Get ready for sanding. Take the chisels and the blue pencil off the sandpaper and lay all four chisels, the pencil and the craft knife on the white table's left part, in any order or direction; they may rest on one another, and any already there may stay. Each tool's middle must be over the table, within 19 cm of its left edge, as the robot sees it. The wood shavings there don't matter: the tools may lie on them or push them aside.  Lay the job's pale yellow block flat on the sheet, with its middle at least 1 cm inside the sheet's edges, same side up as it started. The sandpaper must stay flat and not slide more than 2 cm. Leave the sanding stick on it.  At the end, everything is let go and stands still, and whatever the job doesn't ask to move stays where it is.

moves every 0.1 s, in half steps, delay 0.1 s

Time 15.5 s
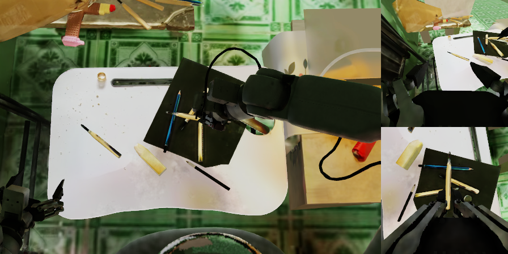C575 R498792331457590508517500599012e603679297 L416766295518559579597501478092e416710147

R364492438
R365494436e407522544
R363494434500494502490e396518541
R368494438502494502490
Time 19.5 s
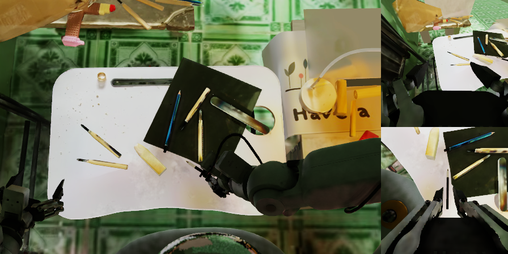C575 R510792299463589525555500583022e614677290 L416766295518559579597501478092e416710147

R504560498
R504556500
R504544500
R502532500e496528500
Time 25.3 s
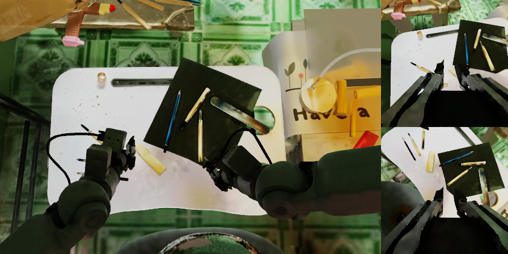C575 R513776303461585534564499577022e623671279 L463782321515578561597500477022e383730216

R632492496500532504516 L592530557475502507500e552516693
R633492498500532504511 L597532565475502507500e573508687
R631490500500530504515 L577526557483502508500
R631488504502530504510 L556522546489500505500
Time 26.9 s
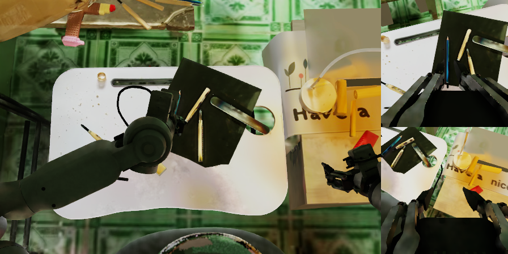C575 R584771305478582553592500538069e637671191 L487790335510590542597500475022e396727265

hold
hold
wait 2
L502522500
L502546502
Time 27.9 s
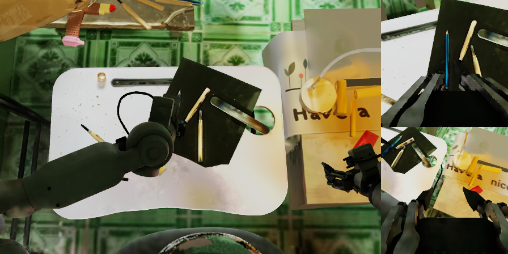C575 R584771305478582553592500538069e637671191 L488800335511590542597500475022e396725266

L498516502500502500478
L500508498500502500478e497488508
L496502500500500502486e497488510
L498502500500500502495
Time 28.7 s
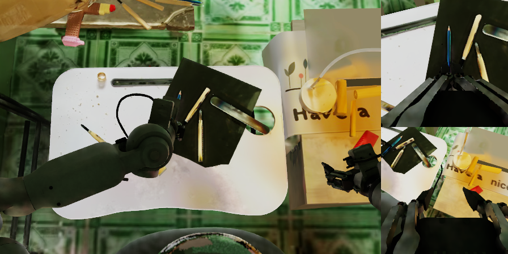C575 R584771305478582553592500538069e637671191 L487803335511590542597500475006e395723268

L487442508
L475436511e469446512
L479460509e477456513
L497482504
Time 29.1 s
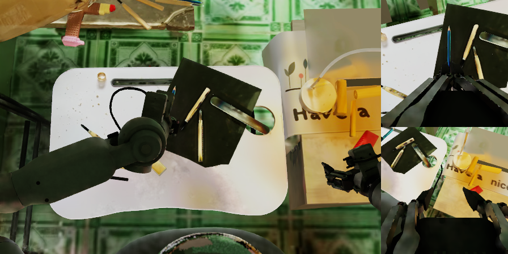C575 R584771305478582553592500538069e637671191 L483792337510590543597501475006e392718269

L503502496
hold
hold
L469498508500490500495
L435494516500480500495
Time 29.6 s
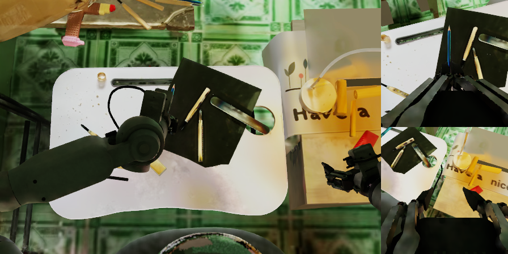C575 R584771305478582553592500538069e637671191 L483793336510590542597500475006e390716269

L400492524500466500495
L388492524500456500495
L378494527500450500495
L379496529500446500495
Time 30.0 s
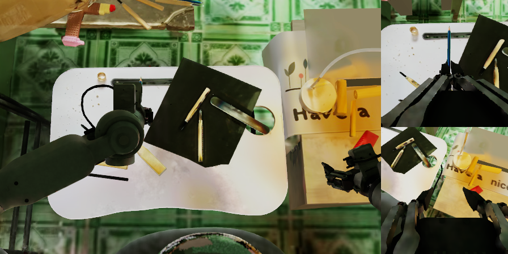C575 R584771305478582553592500538069e637671191 L463791341500590543600500501006e385713263

L379512529500450502495
L384526526500456502495
L417550514498470500495
L457564507500484500495
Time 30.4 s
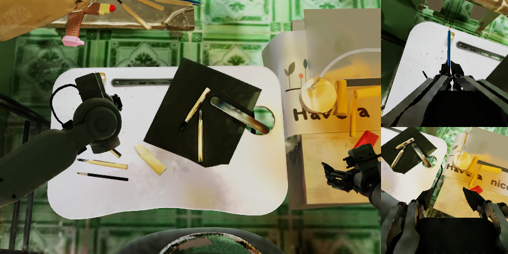C575 R584771305478582553592500538069e637671191 L441794346486590541594500533006e382712259

L484554500500494500495
L494540497
L498516500500500500517
L500508498498500500517
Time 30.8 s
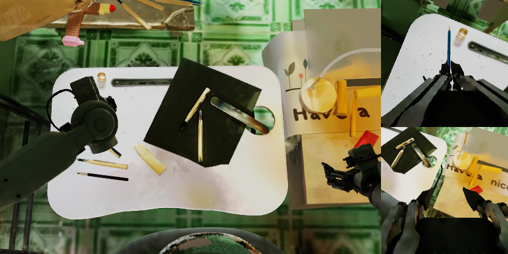C575 R584771305478582553592500538069e637671191 L437803347484590541593500537007e382715258

L498504500498500500514
L498502500500500500505
hold
hold
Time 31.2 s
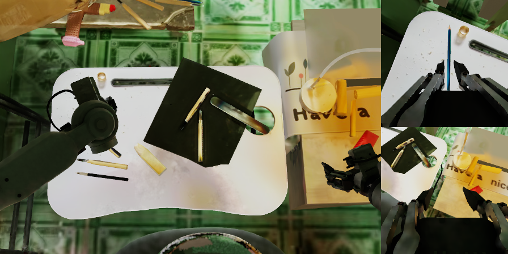C575 R584771305478582553592500538069e637671191 L437804347484590540593500537021e382715258

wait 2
L502470500
L502438500
L543420493496508498500
L584426476492514497500
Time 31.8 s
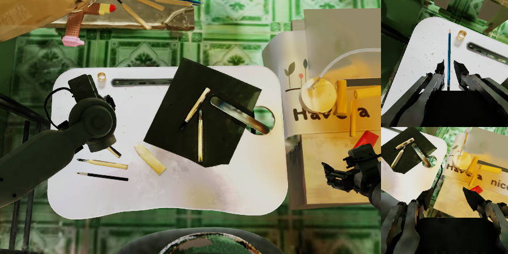C575 R584771305478582553592500538069e637671191 L438797346484591539593501537021e382713259

L620454463489520495500
L628476460489524495500
L634494456485526494505
L630500456485524496505
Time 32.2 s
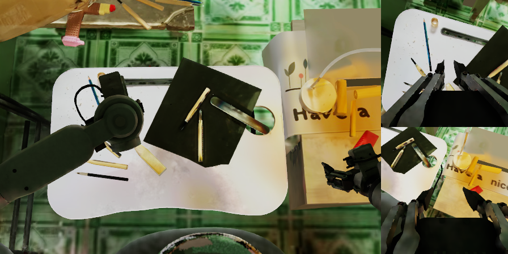C575 R584771305478582553592500538069e637671191 L461789338492594533597501523021e389715267

L628502456486524498507e567502568
L627504454484524498505e573494572
L618500461486520500500
L614502462488518501500
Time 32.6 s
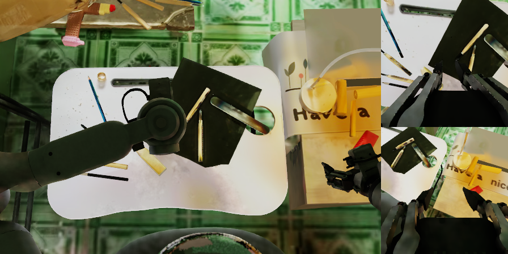C575 R584771305478582553592500538069e637671191 L488789328499597523600500506028e402716280

L591502471492512501500e570474560
L568502482496508500500e554474546
L532500494
L510500499
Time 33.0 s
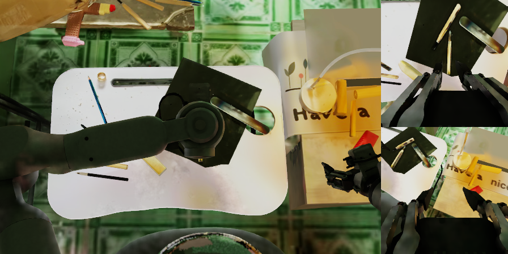C575 R584771305478582553592500538069e637671191 L505790322501598517600500498029e415713290

L497500504
L496500502
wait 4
L498524498
L498546496
L497560492e505494505
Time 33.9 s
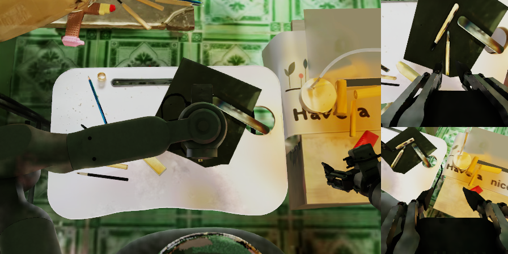C575 R584771305478582553592500538069e637671191 L505794322501598518600500498029e416713291

L499556494e505484511
L498538500
L500528500
L502514500500500500471e505486509
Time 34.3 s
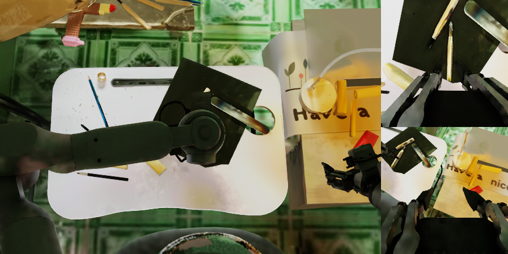C575 R584771305478582553592500538069e637671191 L505802321500598517600500498029e416712291

L502506498500500500471e505484511
L502498502500502500480
L502500500500502500490
L502500500500500500490
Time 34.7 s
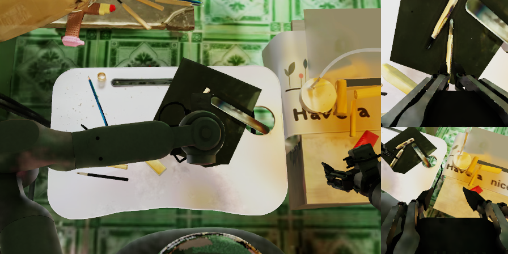C575 R584771305478582553592500538069e637671191 L505803321500599517600500498011e417711292

L504500500500500500490
L502480500
L500462500
L489446507
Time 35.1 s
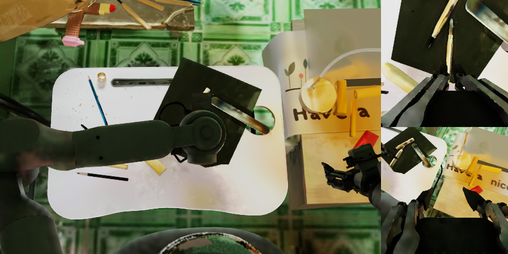C575 R584771305478582553592500538069e637671191 L505801321500599517600501498011e416709293

L475444511e473438511
L481464508e481448510
L495486505
L501502494
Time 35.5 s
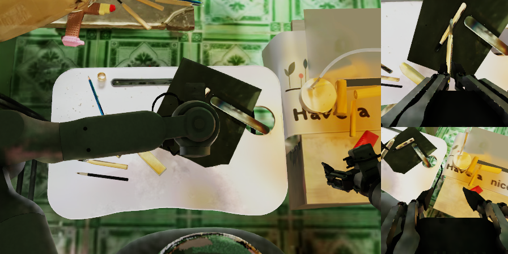C575 R584771305478582553592500538069e637671191 L502792323500598517600500498011e413702294

hold
hold
L467498510500496500490
L432498522500490500490
L394496539500480500490
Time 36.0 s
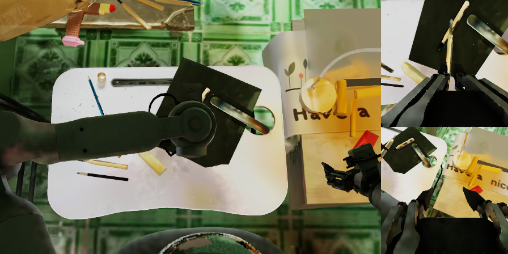C575 R584771305478582553592500538069e637671191 L498793323500599517600500500011e410701293

L382492542500476500490
L373492548502472500490
L375492545502470500490
L373492546500468500490
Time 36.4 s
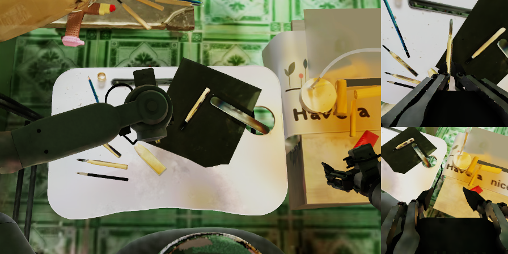C575 R584771305478582553592500538069e637671191 L474792332497599517599500517011e395697283

L373492550500468500490
L369494552502468500490
L369494550502468502490
L369506548500472502490
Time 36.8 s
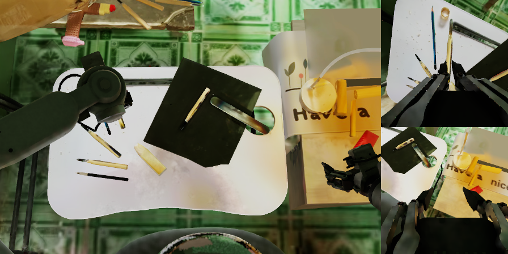C575 R584771305478582553592500538069e637671191 L445791342493599515591500541011e384694273

L375516547500474500490e478516464
L405542534500480500490e491532475
L442566519500488500490
L476558505
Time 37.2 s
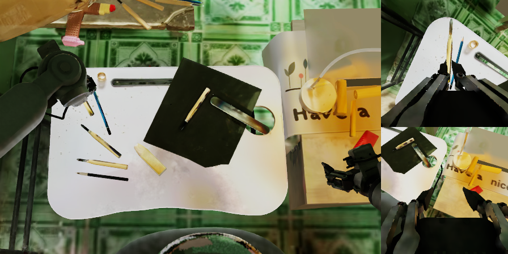C575 R584771305478582553592500538069e637671191 L428796349491598515586500551011e381696268

L488538499
L496518500500498502516
L498508498500498502516
L496502500498500500514
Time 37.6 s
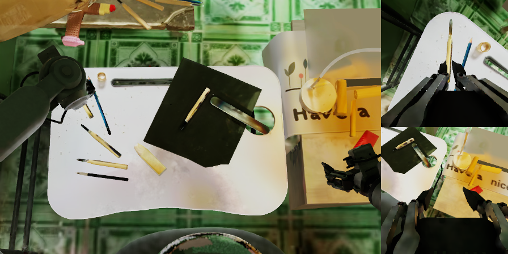C575 R584771305478582553592500538069e637671191 L427803349491598515585500553016e382699268

L496502498498500500506
L496500500e500508496
hold
hold
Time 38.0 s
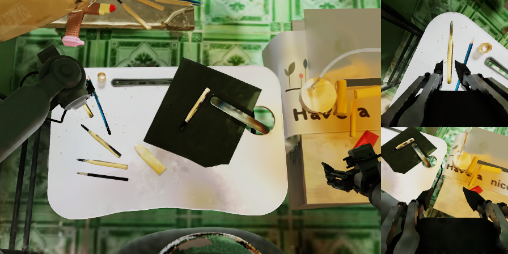C575 R584771305478582553592500538069e637671191 L426803349491599514585500553026e382699268

hold
hold
L500472500
L500444500500502500500
L539426505502518500500
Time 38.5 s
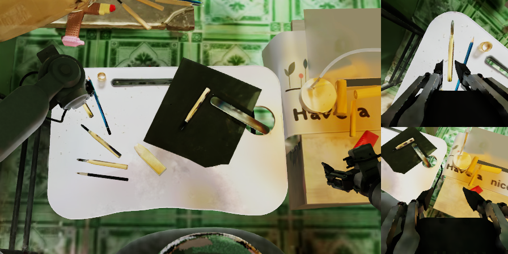C575 R584771305478582553592500538069e637671191 L426800348490599513585501553026e382699269

L575428503502534500500
L615454500502546498500
L625476499502550498500
L630494494500554498500e542514545
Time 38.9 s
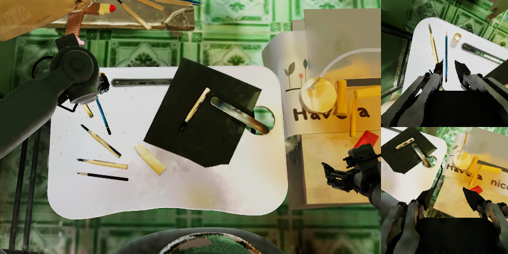C575 R584771305478582553592500538069e637671191 L441789349494599516595501531026e384696272

L626500495500556500500
L625502497500556500500
L624502495500556500500
L621500499500554500500
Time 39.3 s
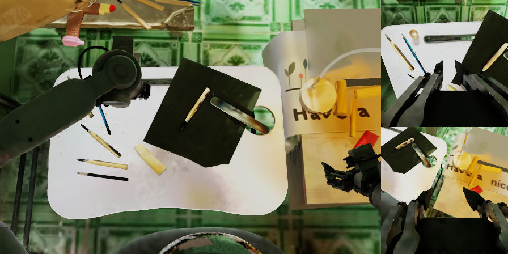C575 R584771305478582553592500538069e637671191 L467789347501599517600500490026e394696283

L623502499500554500500e576408579
L613502502502548502500
L597500506502542504500
L579502503500528502500e586426548
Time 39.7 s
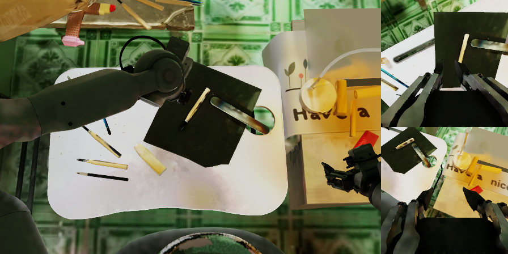C575 R584771305478582553592500538069e637671191 L496790345509599514588499452026e411683297

L559500507502518504500
L527502507502508502500
L508502501e513488505
L496500502e504488502
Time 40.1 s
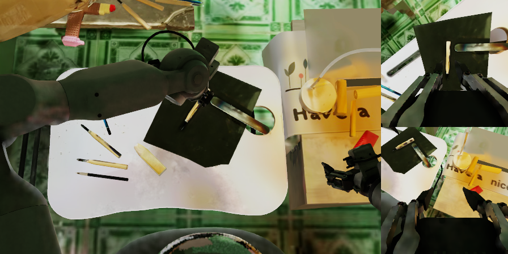C575 R584771305478582553592500538069e637671191 L503790346509599514583500445026e421676302

hold
hold
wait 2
L504524498
L503548496
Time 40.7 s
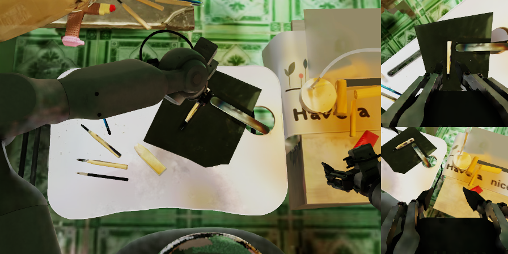C575 R584771305478582553592500538069e637671191 L503790347509598515583501445026e422675302

L501558492e525510509
L498554496e527502509
L496538502
L494528503
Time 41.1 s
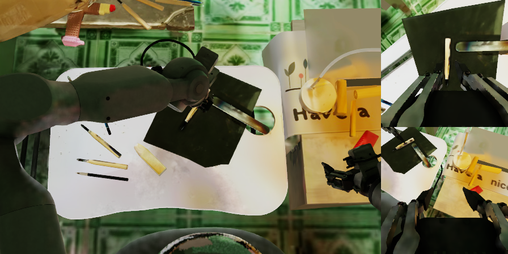C575 R584771305478582553592500538069e637671191 L504800345510598515583500444026e425677303

L498516500500500500474
L498506500500500500474e510490503
L500502500500500500482e508486503
L498500500500500500490
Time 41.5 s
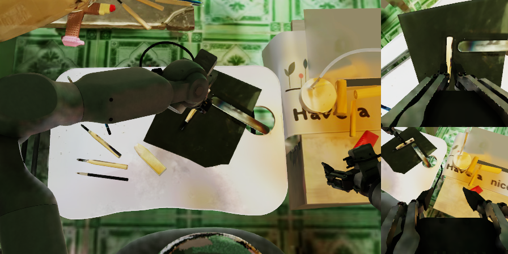C575 R584771305478582553592500538069e637671191 L504803345510598514583500445011e427678304

L498500502500500500490
L498500502500500500490
L498480502
L498462500
L486448498
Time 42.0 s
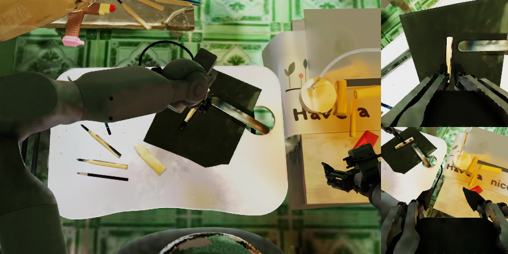C575 R584771305478582553592500538069e637671191 L503801346509599514583500445011e427676304

L475444493e479440490
L481466494e489454493
L494488497
L499502492
